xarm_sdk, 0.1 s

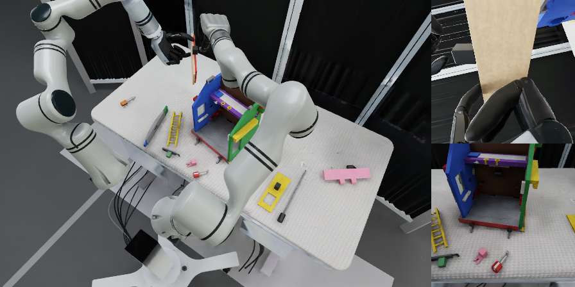R 469 134 405, -19 59 -79, 71 63 30, 30, tips -17 96 111, -33 122 134, -29 87 77, -41 86 60, -60 81 54. L 501 204 342, 86 -50 -7, 4 21 -98, 61, tips 21 85 123, 43 134 141, 36 84 80, 48 85 63, 64 81 53. Camera -136 -338 976, 46 31 -83, 57 -82 0
right.set_servo_cartesian([468.6, 134.0, 405.1, 159.1, -32.4, 143.3])
right.set_gripper_position(247)
right.move_thumb(-16.6, 95.7, 111.2)
right.move_index(-32.5, 121.9, 134.3)
right.move_middle(-28.6, 86.8, 77.4)
right.move_ring(-40.9, 86.2, 60.0)
right.move_little(-59.8, 80.8, 54.2)
left.set_servo_cartesian([500.7, 204.2, 341.7, -94.3, 11.7, -120.7])
left.set_gripper_position(507)
left.move_thumb(20.9, 85.0, 123.2)
left.move_index(42.6, 134.0, 141.4)
left.move_middle(35.6, 84.5, 80.5)
left.move_ring(48.5, 85.2, 63.2)
left.move_little(64.0, 80.8, 53.0)

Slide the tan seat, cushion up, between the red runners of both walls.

right.set_servo_cartesian([466.4, 136.5, 404.6, 159.1, -32.5, 143.4])
right.set_gripper_position(308)
right.move_thumb(-16.5, 95.8, 111.1)
right.move_index(-32.5, 121.7, 134.2)
right.move_middle(-28.6, 86.8, 77.3)
left.set_servo_cartesian([501.7, 202.5, 342.5, -94.0, 11.6, -120.6])
left.set_gripper_position(125)
left.move_thumb(21.0, 84.7, 123.5)
left.move_index(42.6, 133.9, 141.4)
left.move_little(64.1, 80.8, 53.1)
